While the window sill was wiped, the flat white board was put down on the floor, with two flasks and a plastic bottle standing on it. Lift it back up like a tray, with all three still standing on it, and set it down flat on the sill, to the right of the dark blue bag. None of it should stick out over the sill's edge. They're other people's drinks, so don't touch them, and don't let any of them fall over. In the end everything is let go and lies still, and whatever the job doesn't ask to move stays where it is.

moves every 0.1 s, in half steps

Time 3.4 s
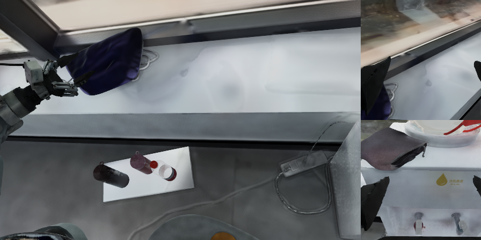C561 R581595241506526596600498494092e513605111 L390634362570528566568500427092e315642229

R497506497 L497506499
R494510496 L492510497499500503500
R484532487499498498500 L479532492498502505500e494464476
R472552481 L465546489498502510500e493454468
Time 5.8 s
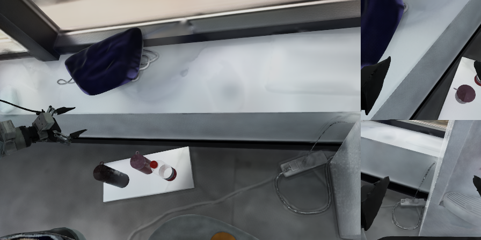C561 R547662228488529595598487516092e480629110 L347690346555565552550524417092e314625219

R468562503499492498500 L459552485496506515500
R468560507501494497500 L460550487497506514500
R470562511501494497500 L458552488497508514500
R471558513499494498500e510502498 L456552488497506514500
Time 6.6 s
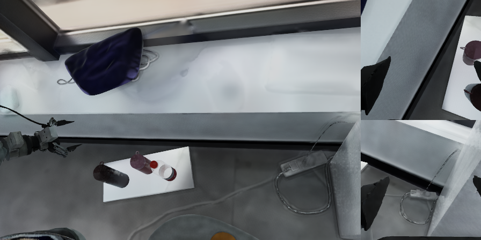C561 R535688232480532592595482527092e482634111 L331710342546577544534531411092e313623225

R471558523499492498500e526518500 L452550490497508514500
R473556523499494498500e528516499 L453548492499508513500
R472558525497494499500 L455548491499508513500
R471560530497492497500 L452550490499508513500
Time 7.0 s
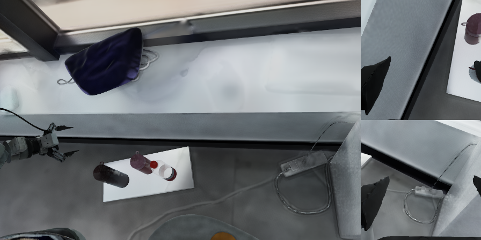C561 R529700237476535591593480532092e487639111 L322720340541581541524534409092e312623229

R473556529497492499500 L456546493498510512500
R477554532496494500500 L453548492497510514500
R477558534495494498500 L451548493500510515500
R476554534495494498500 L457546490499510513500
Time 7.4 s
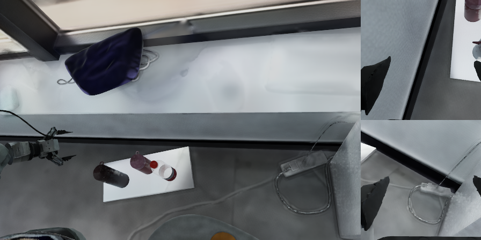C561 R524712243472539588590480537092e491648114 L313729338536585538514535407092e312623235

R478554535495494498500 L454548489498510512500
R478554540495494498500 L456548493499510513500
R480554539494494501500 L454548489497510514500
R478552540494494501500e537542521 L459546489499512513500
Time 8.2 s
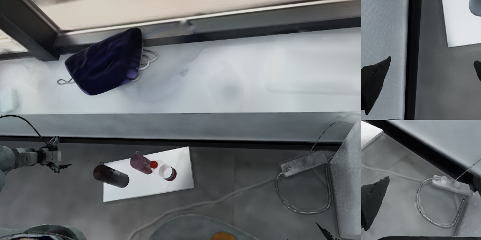C561 R516735258466549580586482548092e503665123 L296748335525592531490535407092e312626247

R477550543491494499500 L458546488497512514500
R479552542493494499500 L462544488497514514500
R477554543491494499500 L462546483497516514500
R478552540491496499500 L466542486497516514500
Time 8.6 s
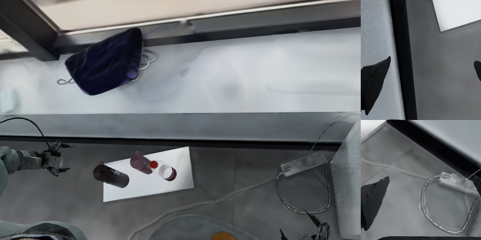C561 R511746267463554576584484552092e507674130 L289758332519594528476532408092e313629254

R475550539491496499500 L468540486496516515500
R472554540489494500500 L471540488496516515500
R472552540491494499500 L476538489497516514500
R473552538491496499500 L478538485497518514500
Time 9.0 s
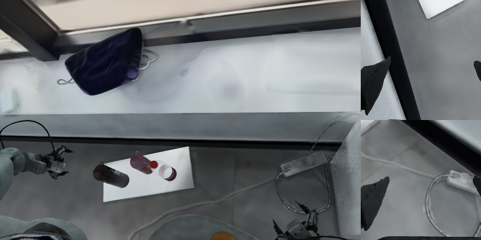C561 R507755273461559571582487556092e510682138 L284765330513596524464527411092e314632258

R467556536489496500500 L483538486497518512500
R469552535489496500500 L485536485497516512500e507518517
R466552532489496500500 L487536486497516512500e507516517
R465556530489496500500 L488538483493520514500
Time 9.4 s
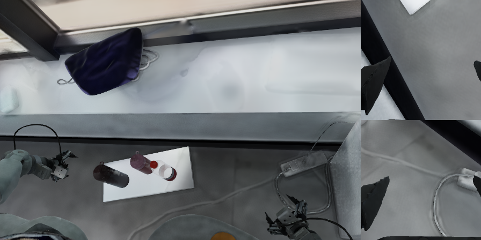C561 R501766280460565565580491559092e511689147 L281772327506598520450520416092e315636260

R466556528489496500500 L494538487494518511500
R469558524489496500500 L499542487496516511500
R470562522489496500500 L499546487497518512500
R471562519489496500500 L501546487497516512500
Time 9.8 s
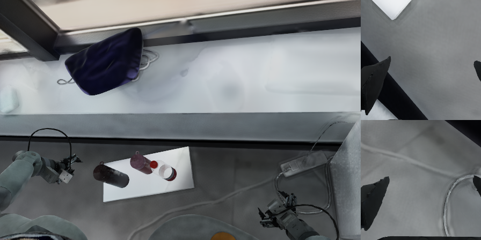C561 R494779285458570558579495562092e510695158 L280782324498599515436511424092e318644260

R476566515491498499500 L502550488496514511500e513534510
R479568511494498501500 L504556489496514511500e518542512
R482566508494498501500e509514537 L502554490498514510500
R491544504e515508526 L504536494498508505500
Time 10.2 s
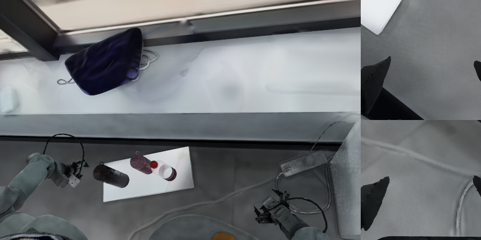C561 R489791288458572555578498563092e509699165 L281793322493599513428504431092e321651261

R496534500496498500500 L499528498500504504500
R498536501 L496530500
R497534503 L501534493499502503500
R496528500498498501500 L498524494
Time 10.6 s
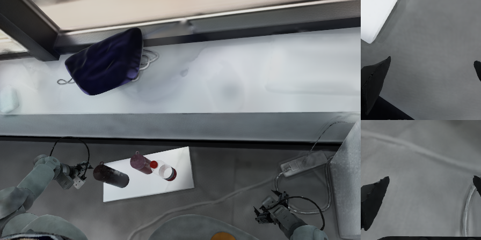C561 R489797288457573553577499563092e510700168 L281799322491599513426502433092e324657262

R498522501e515502515 L498518501499502503500
R499518503e516500513 L497516499
R500516500 L501514497501502502500e507506512
R499510498 L498508496e502498510
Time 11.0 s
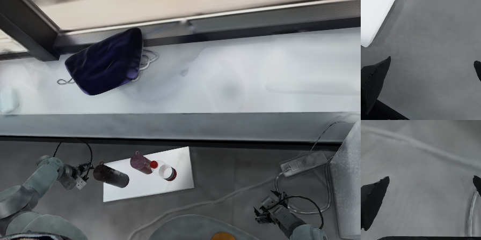C561 R489801288457573552577500564092e512700170 L281801322490599514426502433092e325660263

R500508500 L498508496
R499512503500498500500 L499508503
R499514503 L499512498
R499510503 L500510496
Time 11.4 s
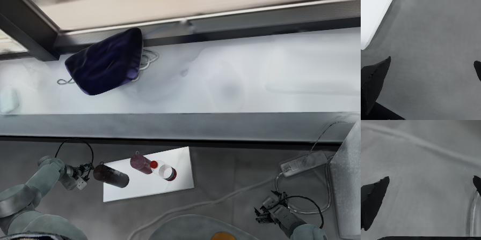C561 R489803288457574552577500564092e513700172 L281803322489598514425501434092e327661265

R498504501e512498503 L499506498
Re514498503
hold
hold
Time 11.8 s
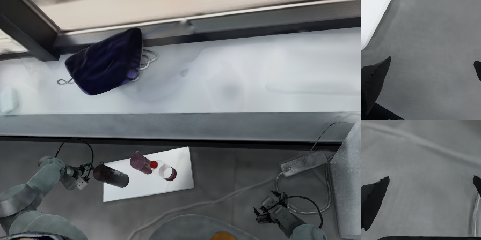C561 R488803288456574552576500565092e514700172 L281804322489598514425501434092e327662265

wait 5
R496504500 L504502498
R491508499 L506504499
R489508500 L506504499
R489508500 L504504500
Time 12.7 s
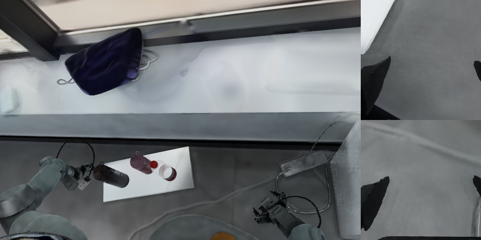C561 R487804288457574552577500564092e513700173 L282804321489599513425501434092e327662265

R489508500 L505506502
R489510500 L504506500
R489510500e509500507 L500506500
R491512499e512500508 L500506500
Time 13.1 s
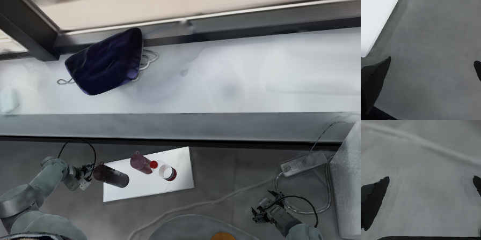C561 R486806289457573552577500564092e514701174 L283806322489599514425501434092e328663265

R496512495 L503506501
R497512497 L500506500
R496512500 L498506501
R494512501 L500506500e505500511
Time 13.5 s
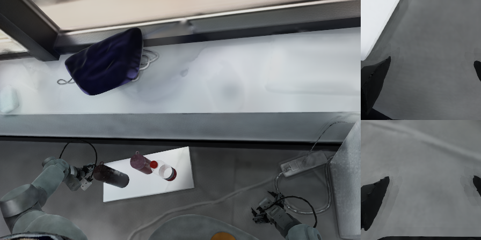C561 R486808288457574552577500564092e514701174 L283807322489598514425501434092e329665265

R494512501 L500506500e506500513
R497514499 L496504500
R497512499e510500509 L494504502
R497512499e512498508 L498508501
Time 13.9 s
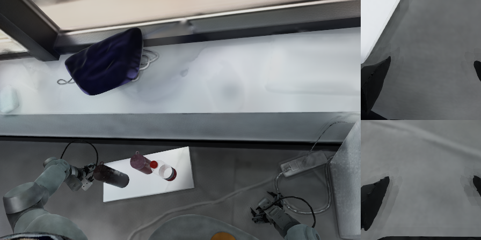C561 R485810288457573552577500564092e515701176 L284809322489599514425501434092e330666267

R499512498 L498508501
R499512498 L497508499
R497510499 L498508501
R496510500 L498510501
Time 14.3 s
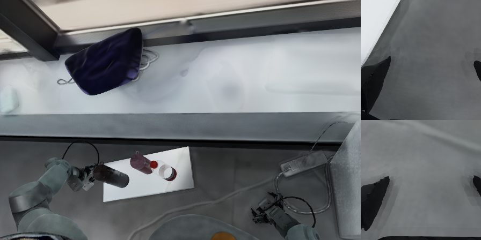C561 R485812288457574552577500564092e515701177 L284810322489599513425501434092e332668268

R496510500 L498510501
R497512499 L497508499
R500500500 L500500500
R500500500500500500500 L500500500
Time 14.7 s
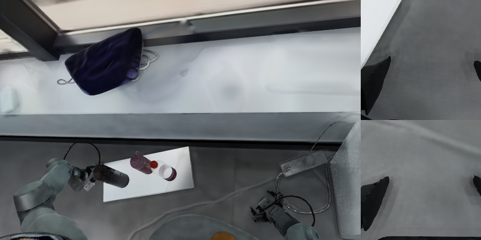C561 R485812289456573553577500564093e515701178 L284812321489599513425501434092e334670269

hold
hold
R499500498
R499496498
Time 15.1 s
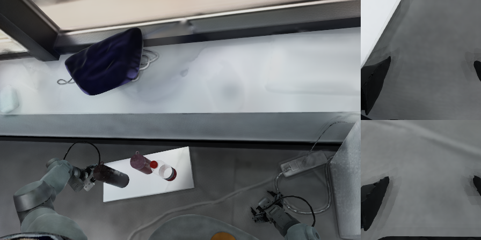C561 R485812289456573553576499564093e515701178 L284812321489599513425501434092e334670269

hold
hold
hold
hold
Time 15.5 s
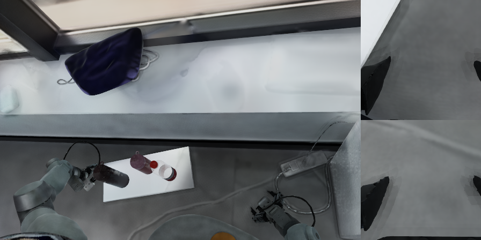C561 R485812290456573553576499564093e515701178 L284812322489599513425501434092e334670269

hold
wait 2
L509498501
L518494501
L520494500
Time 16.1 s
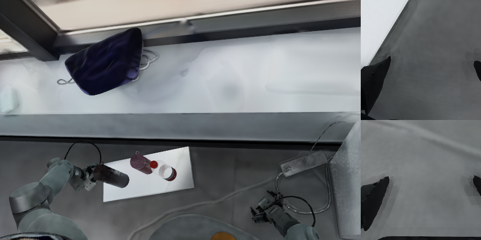C561 R485812289456573553576499564093e515701178 L286811322489598514425501433092e332668267

L519498498
L524500494497500499500
L527500491495498498500
L534498494496496495500
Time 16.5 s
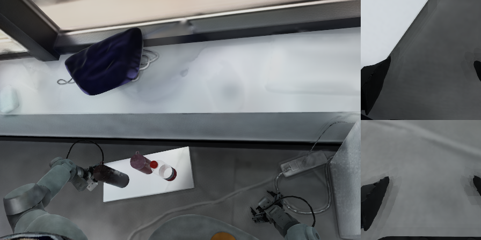C561 R485812289456573553576499564093e515701178 L289811321489599512426499432092e330665266

L547502493495496493500
L561504489495498493500
L567504489496498491500
L569504488496498491500
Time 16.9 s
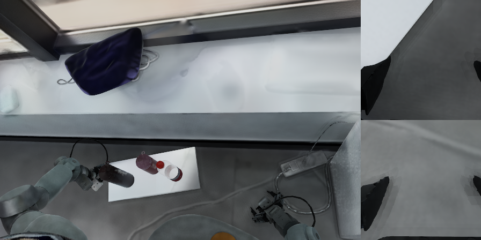C561 R485812289456573553576499564093e515701178 L298811318491599508429500430092e328663264

L564502488495498493500
L564502488495498493500
L567502489497496493500
L566502487497496493500
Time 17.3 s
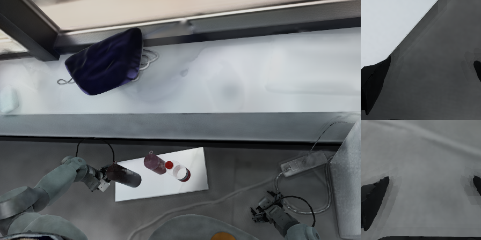C561 R485812289456573553576499564093e515701178 L308811316494600505431500428092e326661263

L566502487494498492500e495490504
L564500488494498492500e495492504
L563500488495498493500
L564502486497498493500
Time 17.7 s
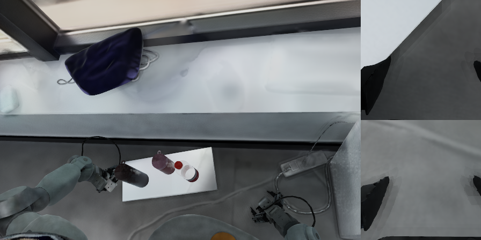C561 R485812289456573553576499564092e515701178 L318811314497600502433500426092e325660263

L564502486497498493500
L559500486495496493500
L554500488495496493500
L546500491497496493500
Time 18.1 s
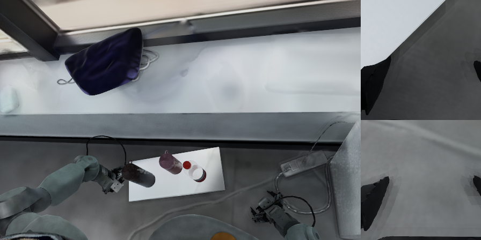C561 R485812289456573553576499564092e515701178 L326811312499600500435499424092e325660262

L541502489497496493500
L531502491495496493500
L525502492495496493500
L509502501497496493500
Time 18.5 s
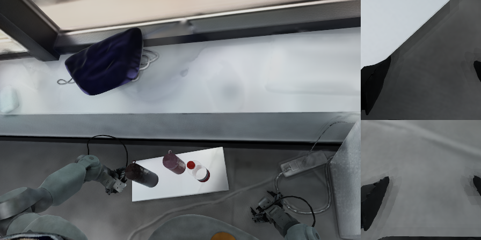C561 R485812289456573553576499564092e515701178 L330811311503600497437500422092e325661262

L494502502498496494500
L485500515498496496500
L478500525498496496500
L485500537499494498500
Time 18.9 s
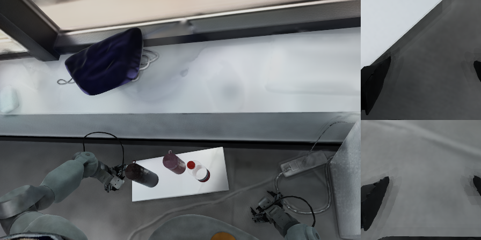C561 R485812289456573553576499564092e515701178 L328811315507600496440501420092e328663264

L493500540497494499500
L516500537
L525500528497496499500
L538502512496496495500
